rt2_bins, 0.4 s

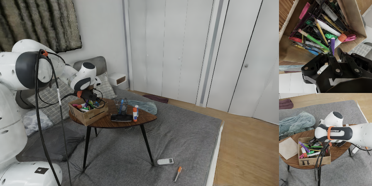R 604 296 121, 25 46 -85, -42 84 33, 24. Camera -95 -448 597, 83 37 -41, 40 -92 -1

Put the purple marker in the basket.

0 130 132 120 129 127 128 187
